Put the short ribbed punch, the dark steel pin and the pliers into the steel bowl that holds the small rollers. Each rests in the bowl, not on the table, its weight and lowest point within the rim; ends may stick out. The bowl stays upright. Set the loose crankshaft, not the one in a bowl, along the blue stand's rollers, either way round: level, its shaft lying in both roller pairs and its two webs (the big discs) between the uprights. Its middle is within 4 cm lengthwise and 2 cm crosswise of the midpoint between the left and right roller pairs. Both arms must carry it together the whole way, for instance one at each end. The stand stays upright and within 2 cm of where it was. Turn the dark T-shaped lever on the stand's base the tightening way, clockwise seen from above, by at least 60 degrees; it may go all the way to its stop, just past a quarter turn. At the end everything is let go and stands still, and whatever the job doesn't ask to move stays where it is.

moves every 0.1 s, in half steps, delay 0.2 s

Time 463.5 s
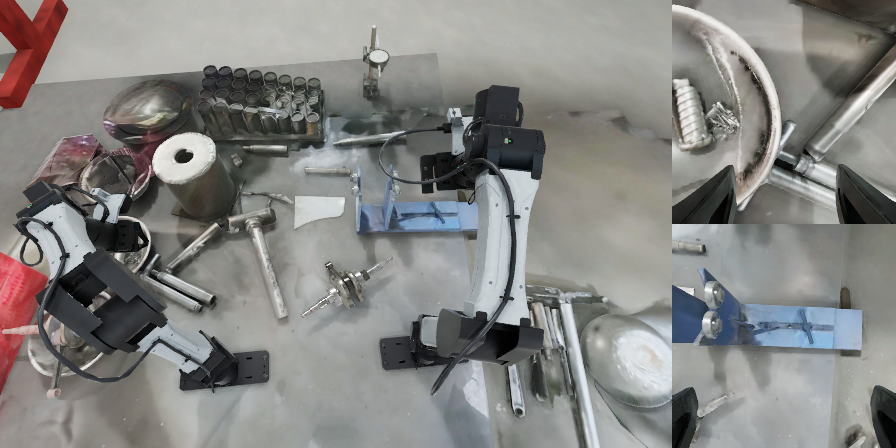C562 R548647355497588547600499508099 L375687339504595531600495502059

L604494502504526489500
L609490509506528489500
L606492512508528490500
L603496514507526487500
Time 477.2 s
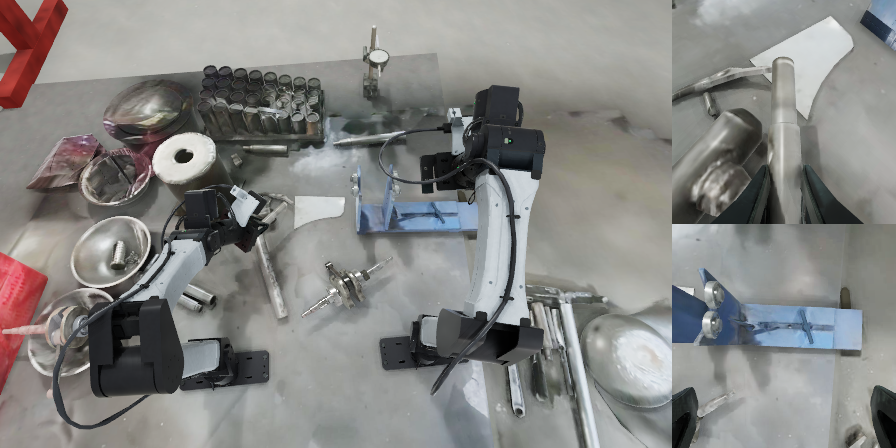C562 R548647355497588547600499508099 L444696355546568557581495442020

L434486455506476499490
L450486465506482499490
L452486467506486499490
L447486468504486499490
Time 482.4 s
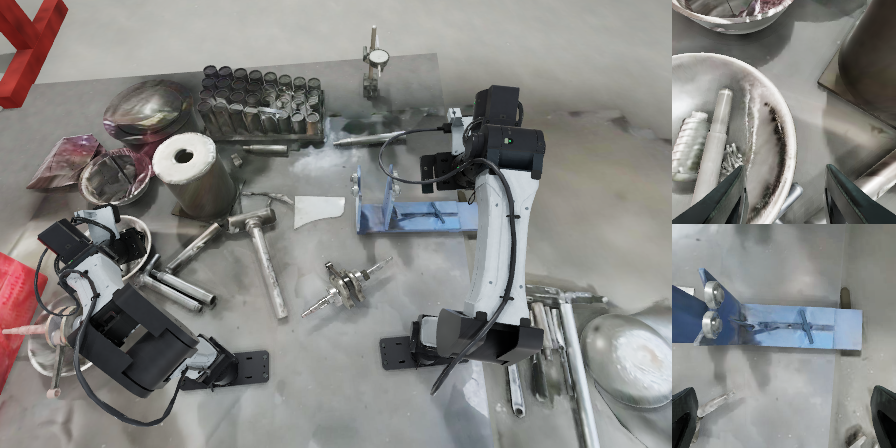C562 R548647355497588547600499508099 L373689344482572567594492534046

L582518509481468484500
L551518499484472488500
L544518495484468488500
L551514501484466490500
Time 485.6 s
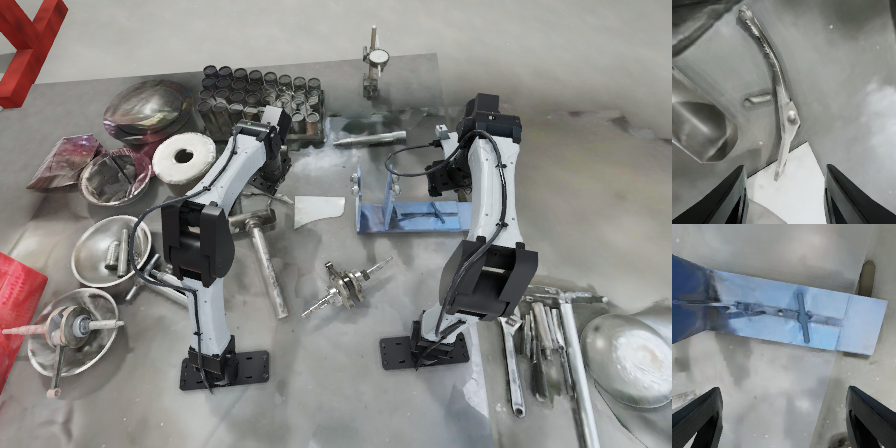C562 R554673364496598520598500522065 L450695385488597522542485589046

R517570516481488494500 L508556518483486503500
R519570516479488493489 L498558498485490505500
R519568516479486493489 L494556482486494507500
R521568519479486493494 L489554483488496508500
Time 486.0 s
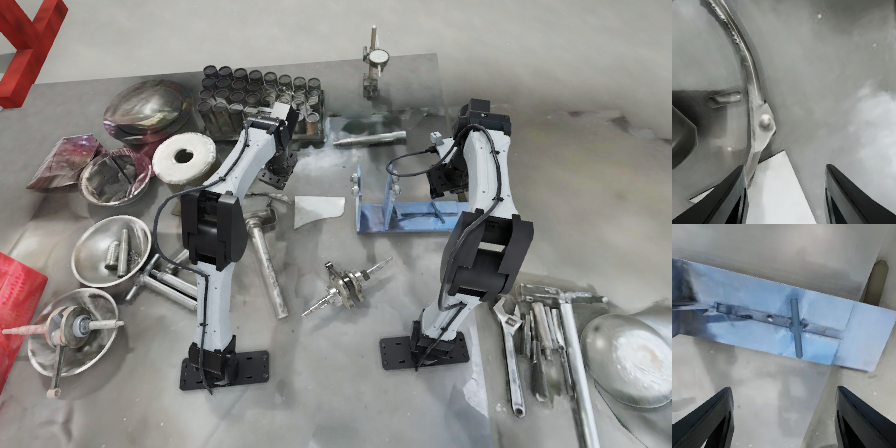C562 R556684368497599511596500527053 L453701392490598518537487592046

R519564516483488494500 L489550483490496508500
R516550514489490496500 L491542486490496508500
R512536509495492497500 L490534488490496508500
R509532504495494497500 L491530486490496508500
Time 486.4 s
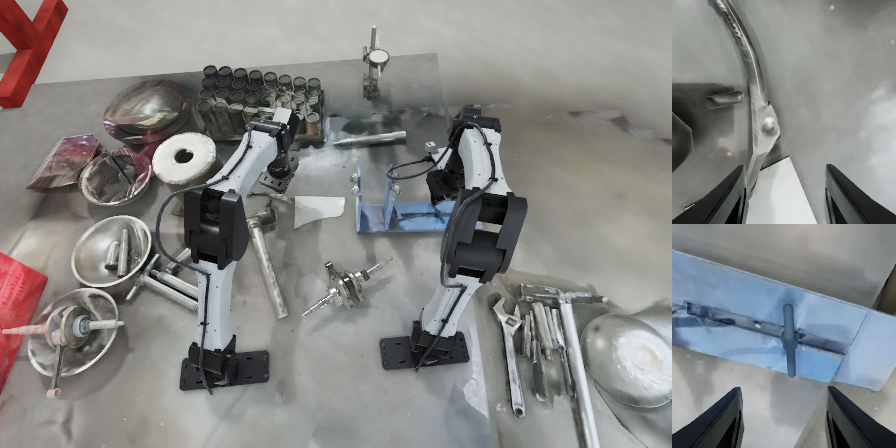C562 R558695371498600501595501532048 L453704391490598518537487592046

R507532497495496497500 L491528486490496508500
R504528493494498499500 L489518485492496509500
R502522490492498500500 L489512485492498509500
R502516490494498501500 L491506486492498509500
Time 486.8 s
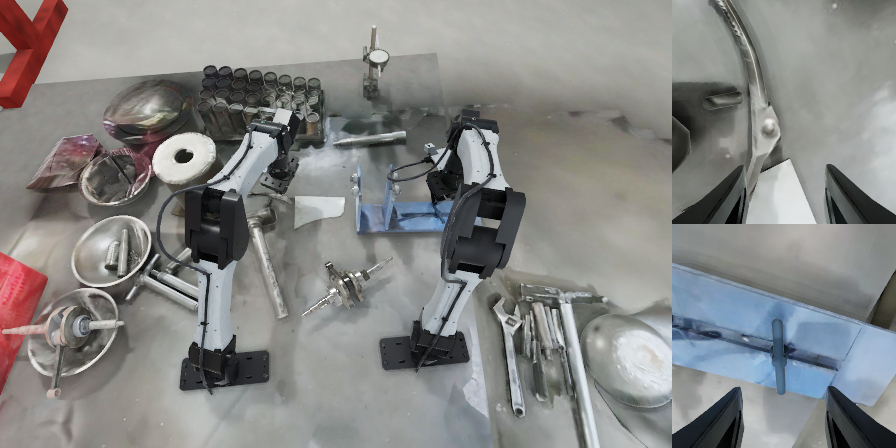C562 R559698373499600502594500533048 L453705391490598517537487592046

R502514490494498501500 L489500485492498509500
R500512490494498501500 L489494485492498509500
R501512488492498500500 L489494485490498508500
R501512486492498500500 L489500483490498508500
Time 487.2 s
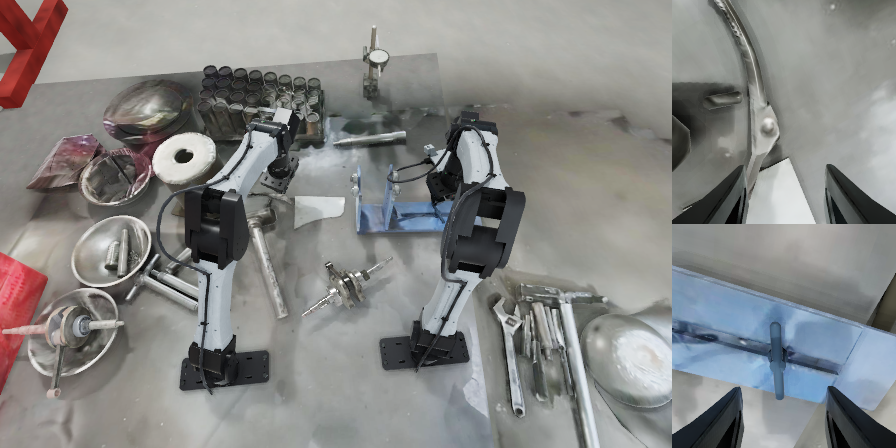C562 R559699373499600503594500533048 L453704392490598518537487592046

R501512486492498500500 L489506483490498508500
R501512486492498500500 L488516479488498508500
R499512485492498500500 L488518479488498508500
R499512485492498500500 L488516481490498508500
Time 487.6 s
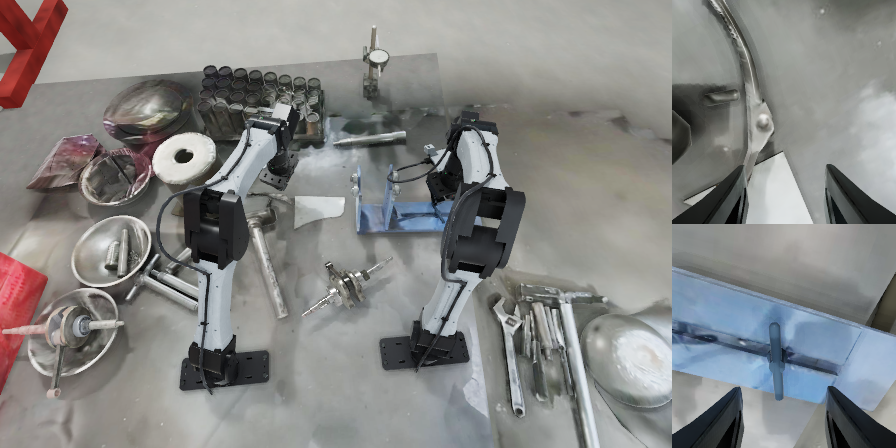C562 R559699373499600503594500533048 L454701392491598518537486592046

R501512488492498500500 L488518481490498510500
R501510488492498500500 L488518481490498510500
R501510488492498500500 L488518481490498510500
R500510490494498501500 L485518483490498510500
R500508490494500501500 L487516483490498510500
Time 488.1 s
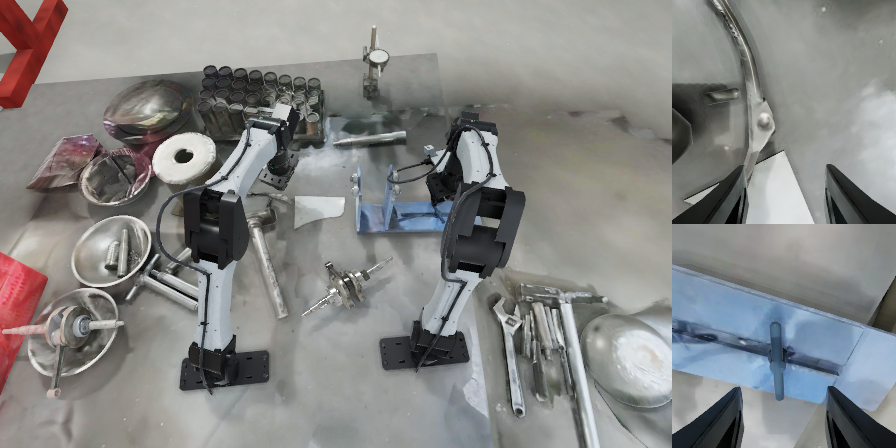C562 R559699373499600502594500534048 L454701392491598518537486592046

R500508490494500501500 L487516483490498508500
R501508488494500501500 L488516487492498509500
R500508490494500501500 L488516487492498509500
R500508490494500501500 L488516487492498509500
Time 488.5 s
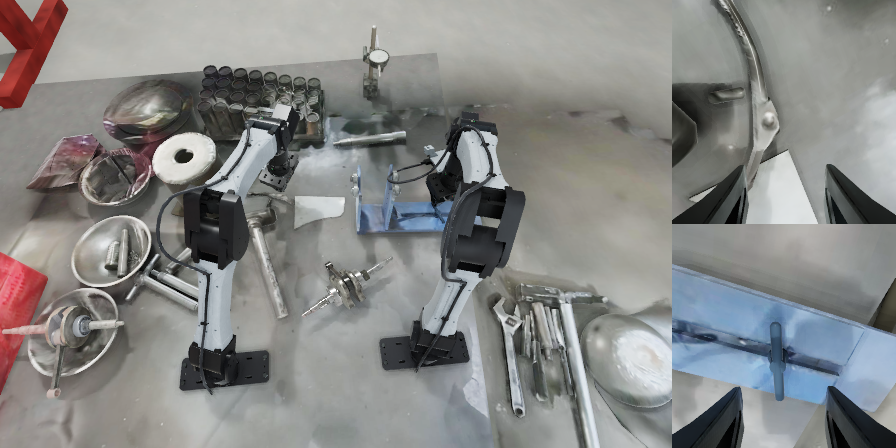C562 R559699373499600502594500534048 L453702391491598517537488592046

R500508490494500501500 L488516489492498509500
R500508490494500501500 L488516489492498509500
R500508490494500501500 L488516489492498509500
R498508489494500501500 L490514490494498509500
R498506489 L490514490494498509500
R498504489 L490512492494498507500
R498502491 L491510492494498507500
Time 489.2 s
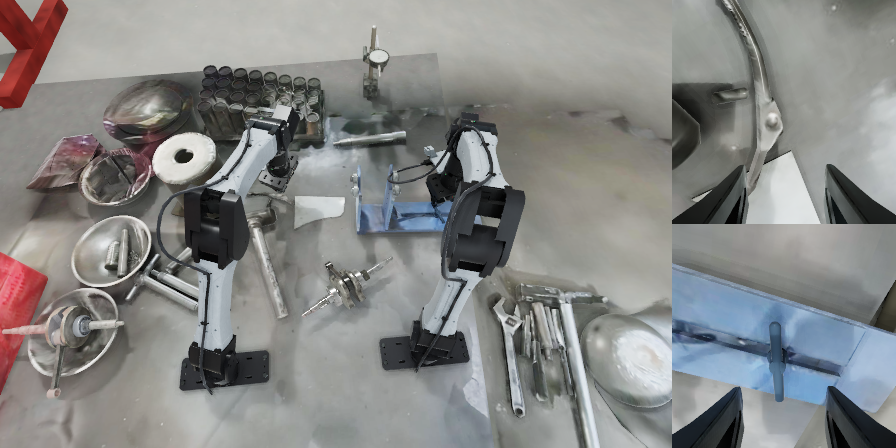C562 R559700373499600501594501534048 L453702390490598515537489592046

R500502492 L491510492494498507500
R500502492 L491510494496498507500
R500502492 L491508494497498505500
R499502494 L493506496497498505500
R499502494 L493508496497498505500
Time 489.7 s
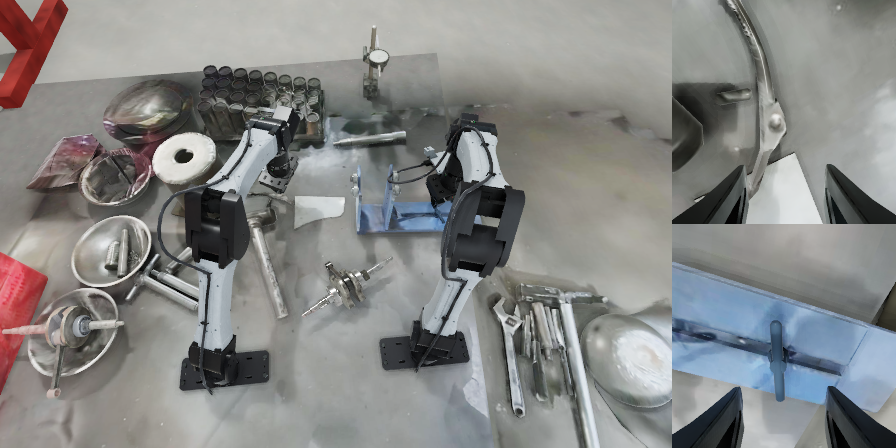C562 R559700372499600500594501534048 L453703390490598515537490593046

R499500494 L493506496497498505500
R499500494 L493506494497498505500
R499500494 L493508494497498505500
R499500494 L493508496497498505500
R499500494 L493508496497498505500
R499500494 L493508494497498505500
R499500496 L493508494497498505500
R499500496 L493506496497498505500
R499500496 L493506496497498505500
R499500496 L493506494497498505500
R499500496 L493508494497498505500
L493508494497498505500
L493508494497498505500
L493508494497498505500
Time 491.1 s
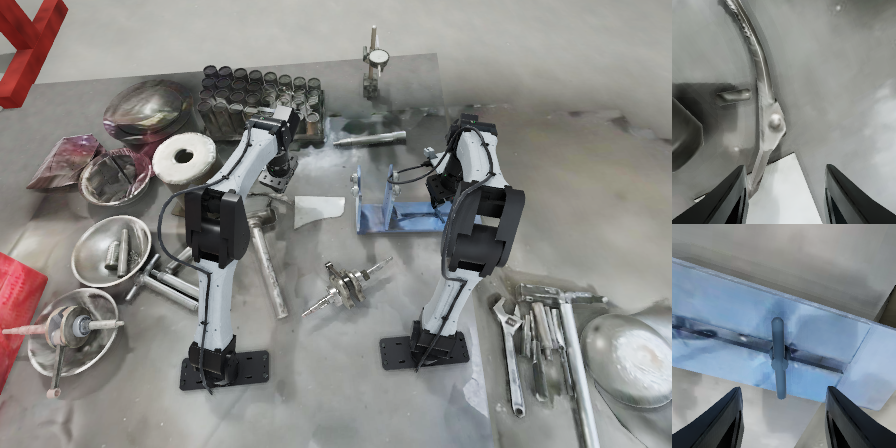C562 R559700372499600499594501534048 L453703390490598515537490593046

L493508494497498505500
L493508494497498505500
L495506495
L497504495
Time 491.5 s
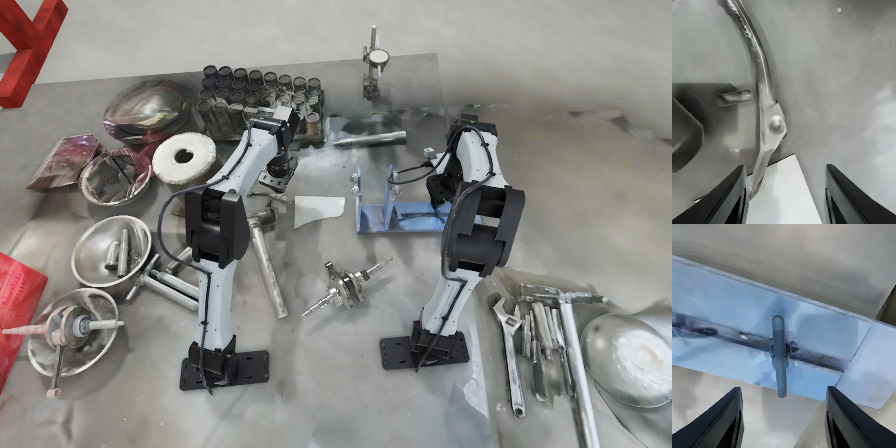C562 R559700371499600499594501534048 L452703390488598514536491593046

L498502498
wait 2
R500510500500498500500 L496512499
R498520498 L494524499
R498538500 L490546500500498502500
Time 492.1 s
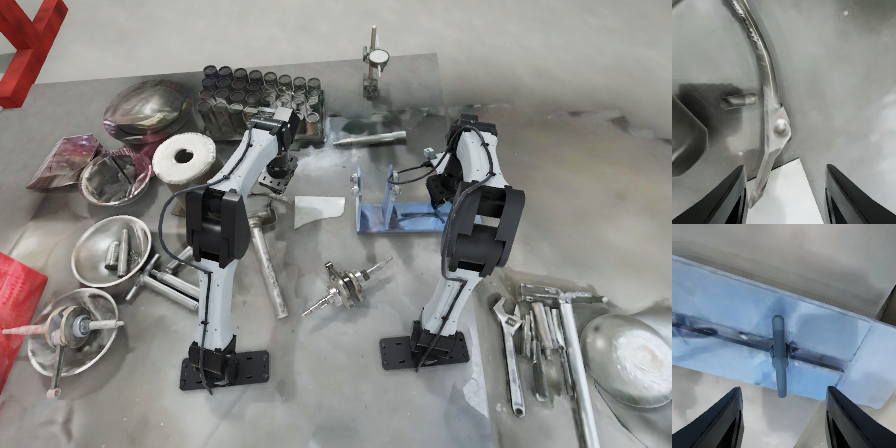C562 R559701371499600498594502534048 L452704390487598513536492593046

R499548506504496499500 L487564503
R501550513507496497500 L486564509502496500500
R502548519509496498500 L486560516504496499500
R503536523509498498500 L488550516506496499500
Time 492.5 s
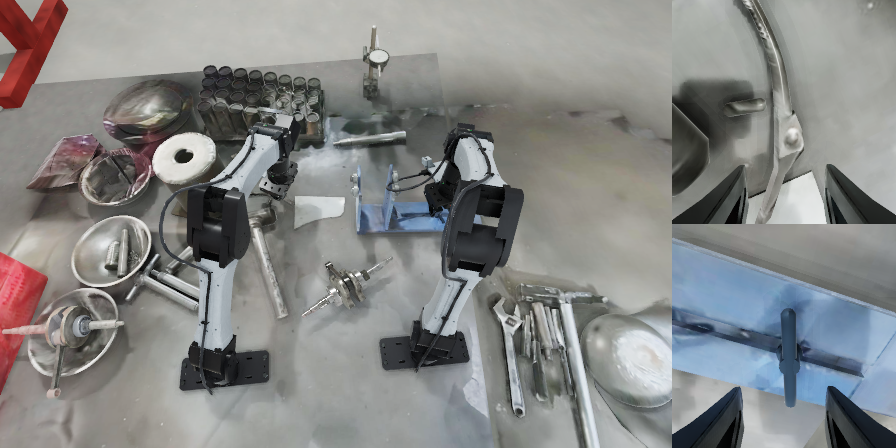C562 R559707368498600495594503534048 L451711388486598511535495593046

R503526523509498498500 L493542515506498499500
R502514521509498498500 L495534513506498499500
R500508518508498500500 L496528511
R501504515506498499500 L494518509
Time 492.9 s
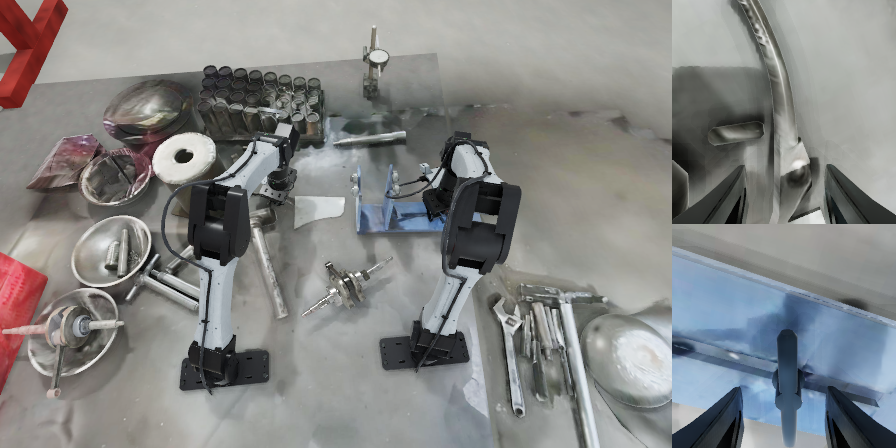C562 R559712369499600496594502534048 L450718389486598512534494594046

R499502514 L494510507
R499502512504498499460 L495510505502500500460
R499502512504498499460 L495510505502500500460
R500502510504498499474 L495510505502500500472
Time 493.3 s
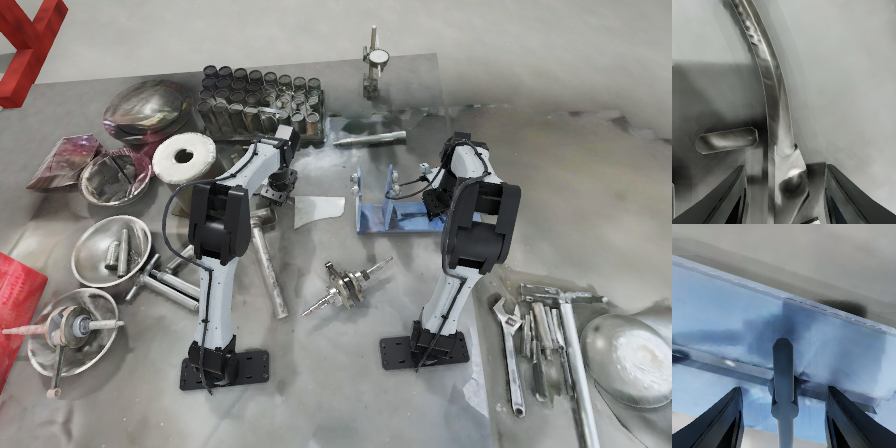C562 R559712369499600497594502535027 L450719390486598512534493594029

R498502510504498501484 L493510505502500500472
R498502510504498501484 L493510505502500500472
R498502510504498501484 L495510503
R498502510504520499490 L495486503
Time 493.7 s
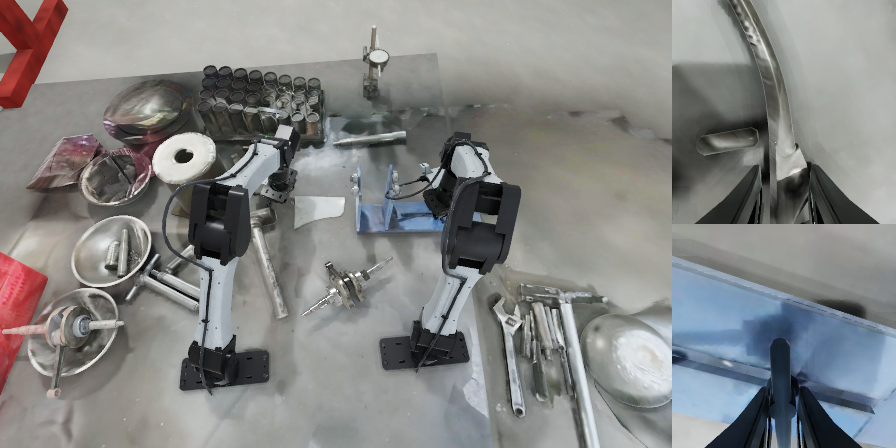C562 R559712369500600497594501535018 L450719390486598513534493594029

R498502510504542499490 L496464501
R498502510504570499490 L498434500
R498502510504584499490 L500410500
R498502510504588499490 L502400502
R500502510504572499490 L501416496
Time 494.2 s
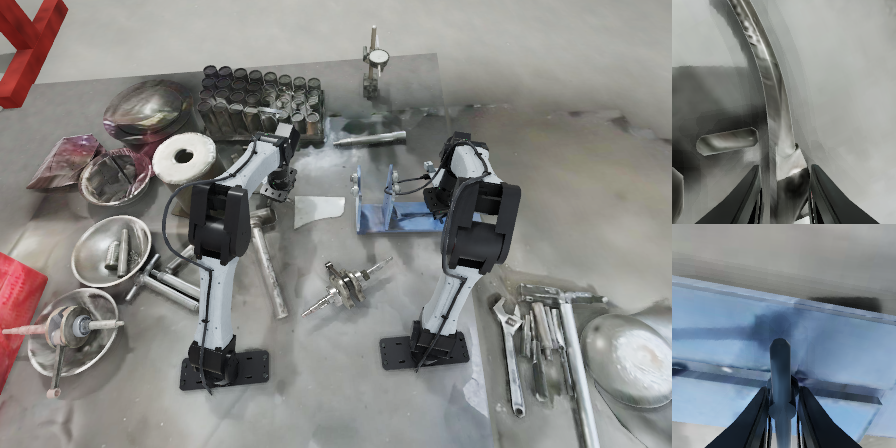C562 R559712369499600497599501512018 L450714390486598512534494594029

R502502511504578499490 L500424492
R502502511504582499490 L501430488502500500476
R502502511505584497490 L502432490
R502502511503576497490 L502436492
